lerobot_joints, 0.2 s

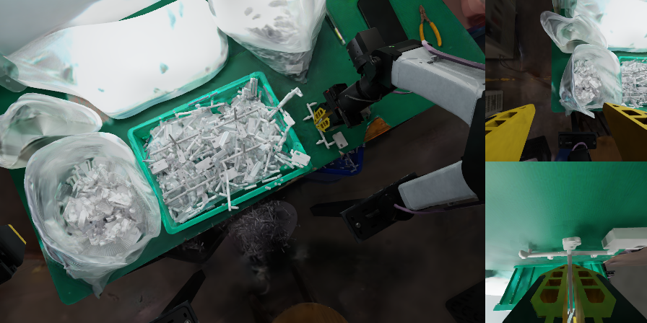R joints -11 96 50 -50 -34 82, 250 -263 35, 2 57 -82, -100 8 3, 4. L joints 13 78 98 -83 5 11, 281 359 299, 46 1 -89, 2 -100 0, 94. Camera 152 0 749, 15 -8 -99, -48 -88 0
{"right_j1.pos": -11.0, "right_j2.pos": 95.5, "right_j3.pos": 49.8, "right_j4.pos": -50.4, "right_j5.pos": -34.3, "right_j6.pos": 82.2, "right_grip.pos": 5, "left_j1.pos": 13.0, "left_j2.pos": 78.5, "left_j3.pos": 98.4, "left_j4.pos": -83.0, "left_j5.pos": 5.3, "left_j6.pos": 10.8, "left_grip.pos": 100}

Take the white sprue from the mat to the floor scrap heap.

{"right_j1.pos": -11.1, "right_j2.pos": 95.5, "right_j3.pos": 49.8, "right_j4.pos": -50.5, "right_j5.pos": -34.3, "right_j6.pos": 82.2, "right_grip.pos": 36, "left_j1.pos": 13.0, "left_j2.pos": 78.5, "left_j3.pos": 98.4, "left_j4.pos": -83.0, "left_j5.pos": 5.3, "left_j6.pos": 10.8, "left_grip.pos": 100}
